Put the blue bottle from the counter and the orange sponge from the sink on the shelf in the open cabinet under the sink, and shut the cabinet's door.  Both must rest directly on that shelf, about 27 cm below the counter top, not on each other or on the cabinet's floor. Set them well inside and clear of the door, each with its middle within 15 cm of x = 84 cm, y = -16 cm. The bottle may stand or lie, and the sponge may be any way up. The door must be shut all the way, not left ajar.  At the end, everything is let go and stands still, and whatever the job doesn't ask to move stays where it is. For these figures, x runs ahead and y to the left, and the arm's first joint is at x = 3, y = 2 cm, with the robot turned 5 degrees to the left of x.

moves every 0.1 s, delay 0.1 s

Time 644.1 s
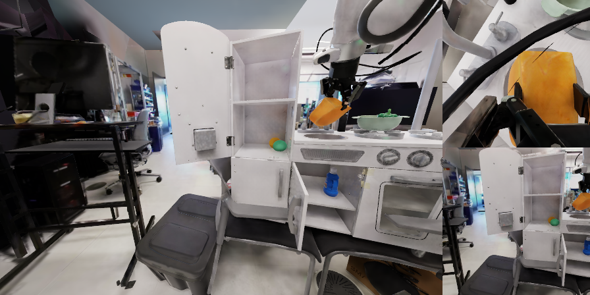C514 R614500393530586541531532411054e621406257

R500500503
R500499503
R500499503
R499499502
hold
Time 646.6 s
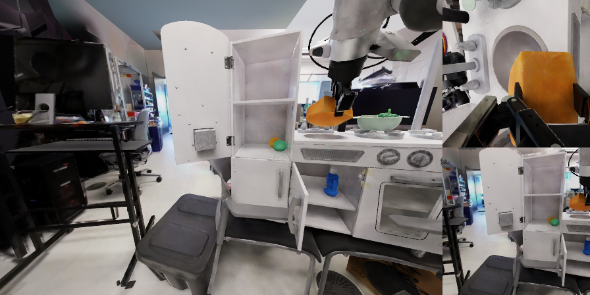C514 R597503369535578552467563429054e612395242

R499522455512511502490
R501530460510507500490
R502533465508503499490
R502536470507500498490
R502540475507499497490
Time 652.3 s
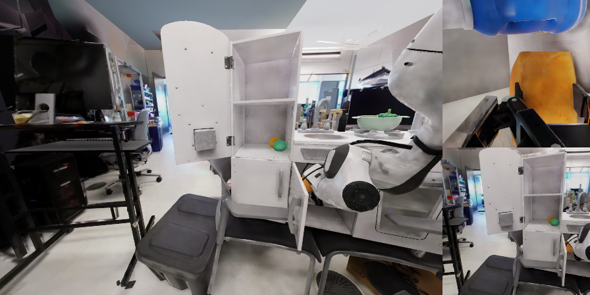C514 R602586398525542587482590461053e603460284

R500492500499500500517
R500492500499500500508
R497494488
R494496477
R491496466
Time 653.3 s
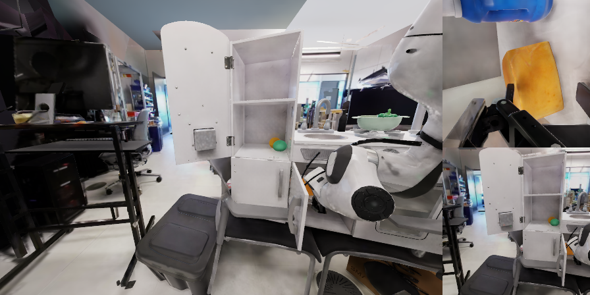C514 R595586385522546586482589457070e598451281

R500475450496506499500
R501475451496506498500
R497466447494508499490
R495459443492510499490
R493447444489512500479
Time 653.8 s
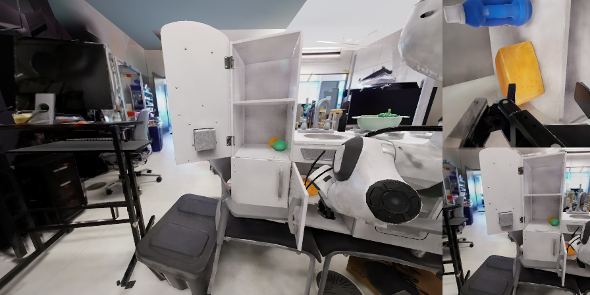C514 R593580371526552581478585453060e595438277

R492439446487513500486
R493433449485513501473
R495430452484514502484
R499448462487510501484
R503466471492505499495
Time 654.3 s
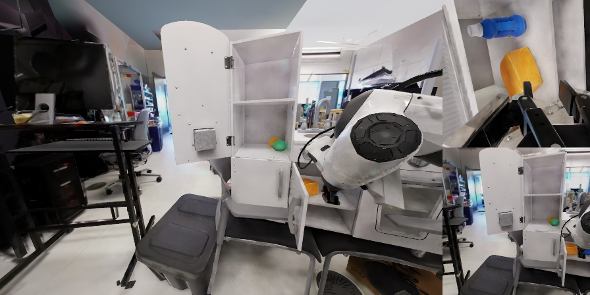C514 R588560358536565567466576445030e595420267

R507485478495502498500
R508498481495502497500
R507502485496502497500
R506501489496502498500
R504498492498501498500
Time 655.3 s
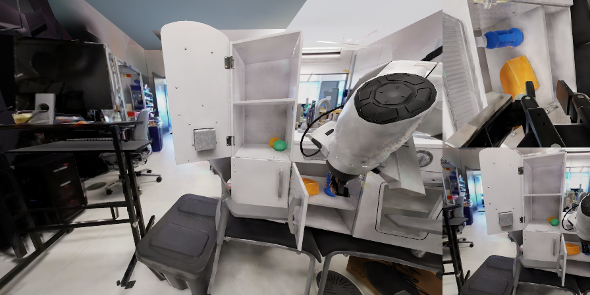C514 R589556352538567564466574442031e598413262

hold
hold
hold
hold
R485488496497506503485
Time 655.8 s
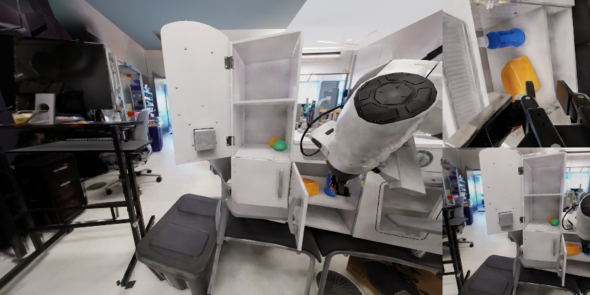C514 R589556352538567564466574443031e598412261

R471474491493513505485
R453463491492517507476
R442456494492518507486
R441466500495516505485
R445479505496513504495
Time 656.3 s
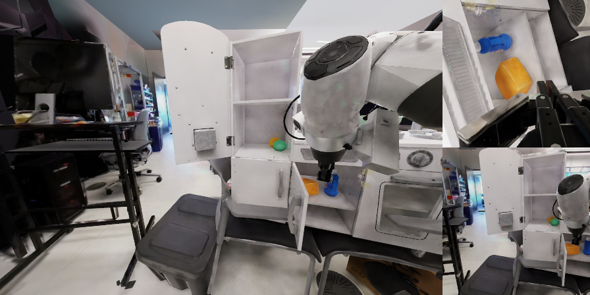C514 R575545347545576547448565445003e596409258

R449492509498511503500
R452505513498511502500
R452515517499511501500
R452522518499510501500
R463537517499507501500
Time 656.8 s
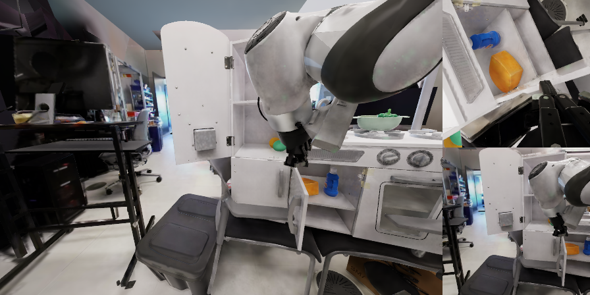C514 R558541347548578539439562451000e590412258

R475549515500505501500
R486555514500504500500
R504551509501503500500
R518543506503501499500
R524531505505500499500e493512506
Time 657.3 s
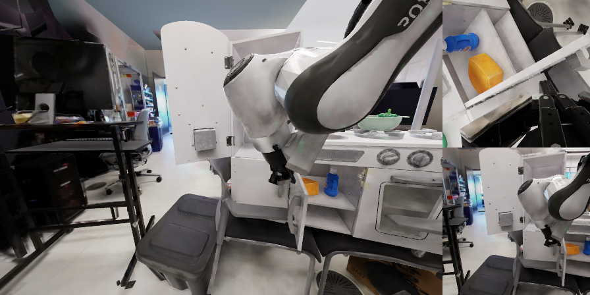C514 R555556346550580533437560451000e586421264

R531520504506496499500e498500499
R537511501507494498500
R541505497508492498500
R544499498508491498500
R546496499508490498500
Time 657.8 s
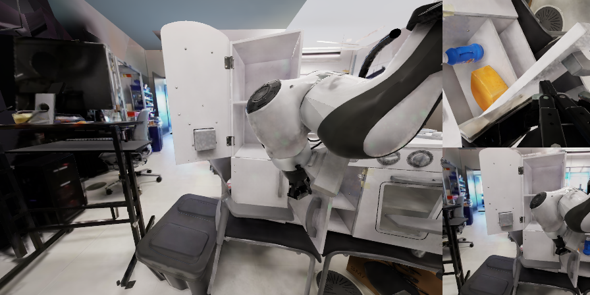C514 R569562346552576539443565450000e587421265

R546494501507491498500
R546495505507491498500
R546496509506491499500
R544497512506490499500
R543498518505490500500
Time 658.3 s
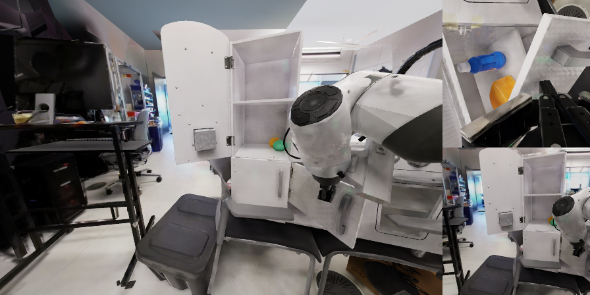C514 R588561348552570549452571449000e591417264

R541498522505490500500
R538499525505491500500
R535499530505491500500
R530501533505491500500
R524502534505491500500
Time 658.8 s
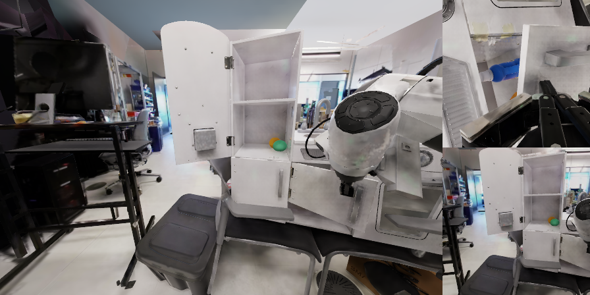C514 R604559355550565557460576448000e596417265

R516504531504492501500
R511508530503493502500
R507510529503494502500
R505512528503495502500
R503512525502495502500
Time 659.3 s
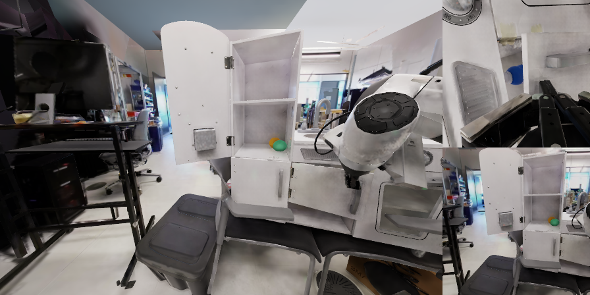C514 R610557363548562562464578449000e599418267

R502512523501496502500
R501512521501496502500
R501511520501496502500
R501511520501495502500
R502511520501495502500
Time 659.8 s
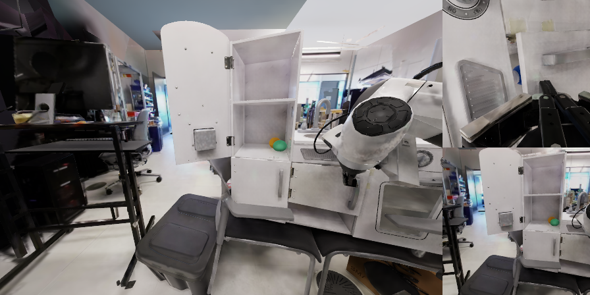C514 R612558367547561563465579449000e600420268

R501511517501496502500
R500511514500496502500
R498511512500496502500
R497510510500496502500
R498510510500496502500
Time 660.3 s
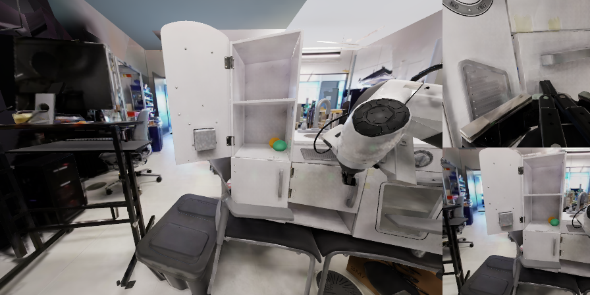C514 R613558369547561564466579450000e600421269

R498510510500496502500
R499509509501498502500
R500506509
R501506508
R501506508
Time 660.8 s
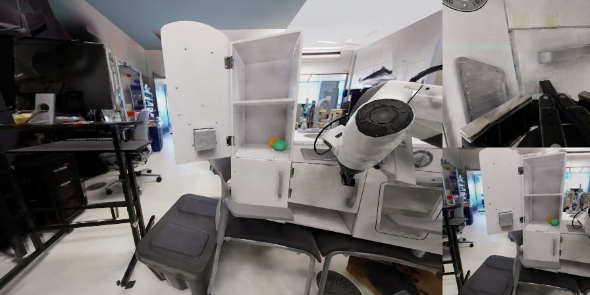C514 R612559369545562564465578448000e600421269

R496501495501499500540
R491496482501499500540
R488491473501499500540
R489488474501499500530
R490482471502500499540
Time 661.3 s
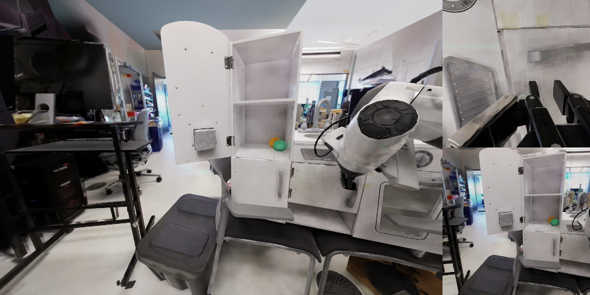C514 R609560365543564564465577447033e599420269

R492479472502500499540
R494479472503500499540
R495480474503500499535
R496481476503500498525
R496483479502500498515
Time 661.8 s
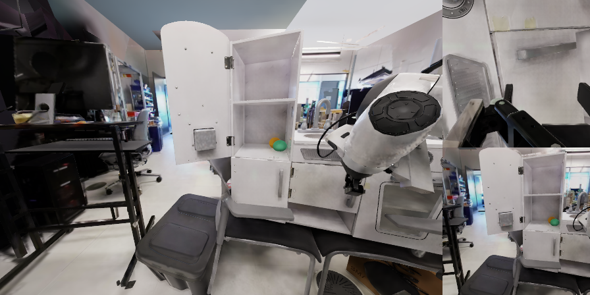C514 R607558359543564564465577447083e598416265

R496484482502500499506
R496485483
R497485483503501499500
R497486484503501499500
R497487486503501499500
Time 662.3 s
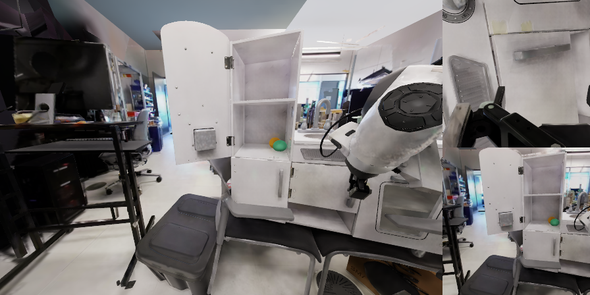C514 R606556355543564564465577447088e597414263

R498488489
R499489491
R499489492
R499489493
R499491493
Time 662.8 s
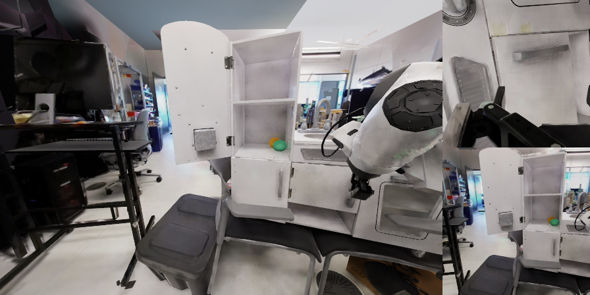C514 R605555353543563565465578448088e597412261

R499493495
R500496497
hold
hold
R500502501
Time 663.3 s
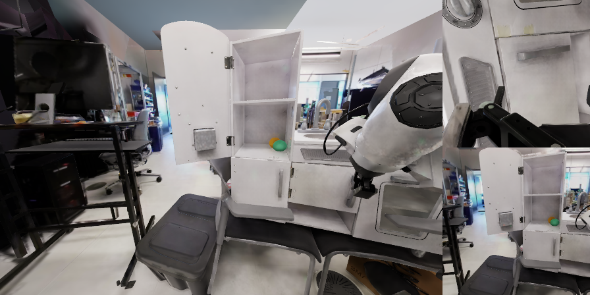C514 R605552352544562566465579449088e597410260

R500502502
R500502502
R500502502
R500502502
R500502502
R500502502
R500502502
R500502502
R500502502
R500502502
R500502502
R500502501
R500502501
R500503501
R500502501
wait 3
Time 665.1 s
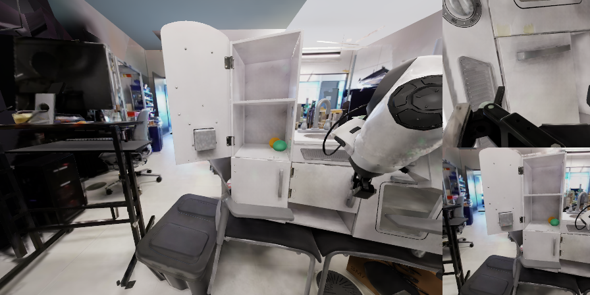C514 R605553352544561566466579449088e597411260

hold
hold
hold
hold
hold
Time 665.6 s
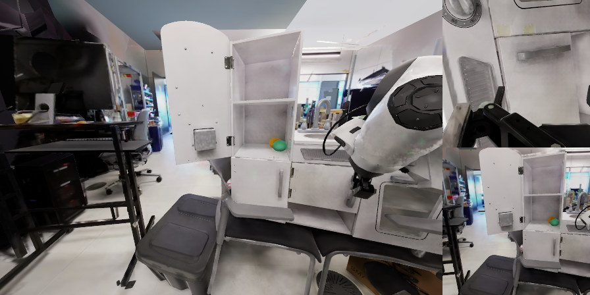C514 R605553352544561566466579449088e597411260

hold
hold
hold
hold
hold
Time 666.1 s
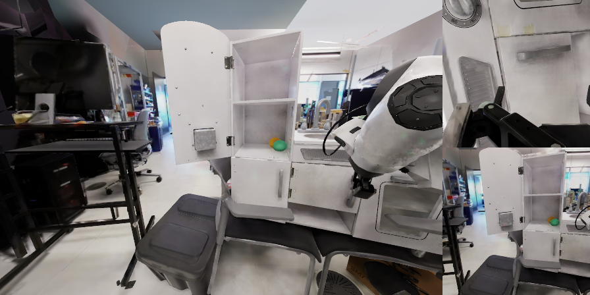C514 R605553352544561566466579449088e597411260

hold
hold
hold
hold
hold
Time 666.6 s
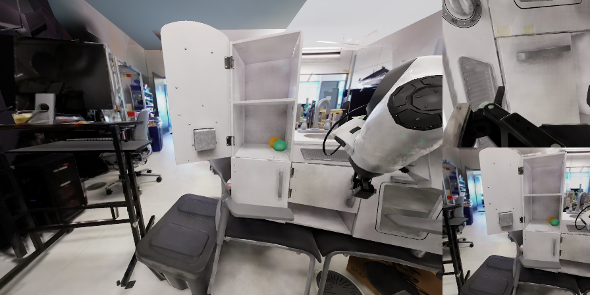C514 R605553352544561566466579449088e597411260

done
